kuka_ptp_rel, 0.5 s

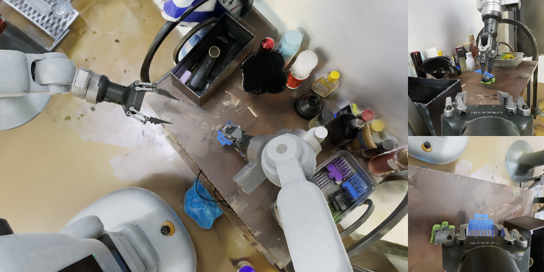R joints -145 -76 87 85 -7 32 -27, 453 100 66, -8 46 -88, -17 87 47, 50. L joints 127 -21 -47 -110 -44 -27 23, 374 233 83, 64 -74 -23, -77 -62 -14, 61. Camera 306 -6 962, 11 15 -98, 82 -57 0

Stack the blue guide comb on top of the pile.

R: PTP_REL {A1 1.37, A2 -2.03, A3 0.90, A4 -2.04, A5 5.74, A6 -0.87, A7 -10.71}
R: GRIP(37.5)
L: PTP_REL {A1 -0.29, A2 -0.28, A3 -0.04, A4 0.01, A5 0.07, A6 0.19, A7 0.37}
L: GRIP(61.8)
